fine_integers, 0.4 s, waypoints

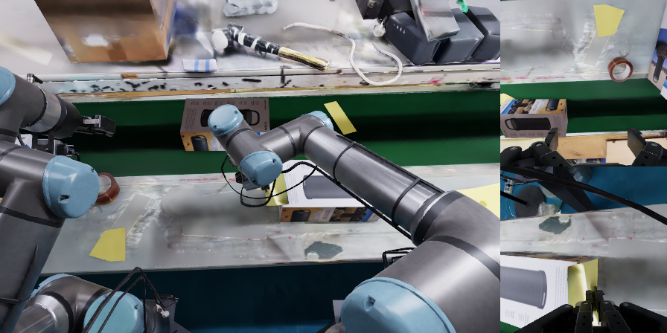R 365 -33 187, 3 -32 -95, -9 94 -32, 9. L 366 378 426, 48 1 -88, 0 100 1, 88. Camera -96 10 972, 56 0 -83, 0 -100 0
36510,-3290,18707,-1438,30814,-5095,876,36607,37783,42633,11,26416,87,8759

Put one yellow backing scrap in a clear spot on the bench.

36745,12588,9913,-2615,30818,-3784,0,36608,37782,42637,11,26416,86,8760
